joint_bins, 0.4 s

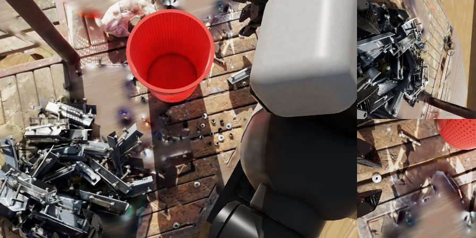R joints 32 -32 -8 -123 3 62 35, 241 -368 66, 27 12 -95, 46 -89 2, 40. L joints 16 7 43 -111 -13 28 -67, 368 448 199, 76 -29 -58, -35 -94 2, 92. Camera 160 203 1162, 9 -16 -98, -86 -51 0

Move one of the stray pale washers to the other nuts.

125 127 134 135 130 128 127 108 128 128 128 128 128 128 128 255
